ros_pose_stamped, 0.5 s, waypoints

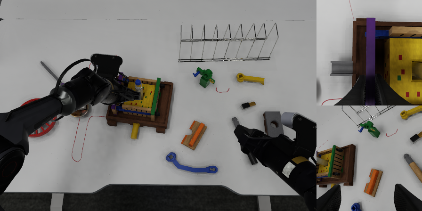R 219 -211 210, 70 32 -64, -12 -83 -54, 61. L 377 123 84, 37 -8 -92, -14 -99 3, 10. Camera -7 -10 853, 42 1 -91, 2 -100 -1
right_pose: {position: {x: 0.2187, y: -0.2107, z: 0.2100}, orientation: {x: -0.891, y: 0.160, z: -0.350, w: 0.242}}
right_gripper: {position: 0.0608}
left_pose: {position: {x: 0.3769, y: 0.1231, z: 0.0840}, orientation: {x: 0.978, y: -0.068, z: 0.193, w: 0.030}}
left_gripper: {position: 0.0096}

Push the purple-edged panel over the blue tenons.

right_pose: {position: {x: 0.2184, y: -0.2108, z: 0.2091}, orientation: {x: -0.889, y: 0.164, z: -0.352, w: 0.242}}
right_gripper: {position: 0.0619}
left_pose: {position: {x: 0.3752, y: 0.1091, z: 0.0840}, orientation: {x: 0.980, y: -0.065, z: 0.189, w: 0.020}}
left_gripper: {position: 0.0000}
